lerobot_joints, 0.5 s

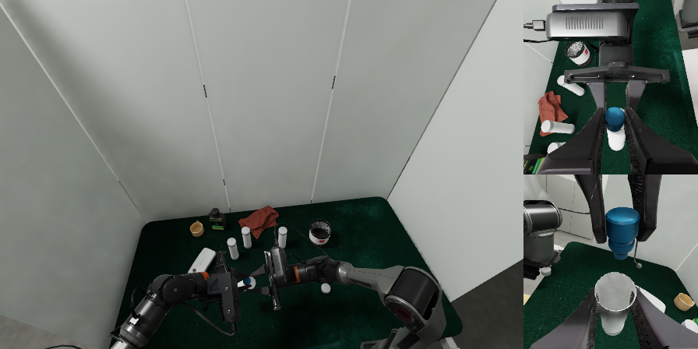R joints 40 98 -43 -67 -56 19, 194 74 233, -2 98 -21, 95 8 31, 31. L joints -30 58 -50 -39 50 80, 175 81 304, 30 -70 -65, -94 -9 -33, 19. Camera -80 37 975, 70 -4 -71, -8 -100 -3
{"right_j1.pos": 40.0, "right_j2.pos": 98.0, "right_j3.pos": -43.1, "right_j4.pos": -67.3, "right_j5.pos": -55.7, "right_j6.pos": 19.0, "right_grip.pos": 31, "left_j1.pos": -30.5, "left_j2.pos": 58.2, "left_j3.pos": -49.7, "left_j4.pos": -38.8, "left_j5.pos": 50.2, "left_j6.pos": 79.5, "left_grip.pos": 19}

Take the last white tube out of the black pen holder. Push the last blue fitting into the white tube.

{"right_j1.pos": 40.0, "right_j2.pos": 98.0, "right_j3.pos": -43.1, "right_j4.pos": -67.3, "right_j5.pos": -55.7, "right_j6.pos": 19.0, "right_grip.pos": 0, "left_j1.pos": -29.9, "left_j2.pos": 62.0, "left_j3.pos": -43.2, "left_j4.pos": -48.8, "left_j5.pos": 43.6, "left_j6.pos": 91.5, "left_grip.pos": 0}
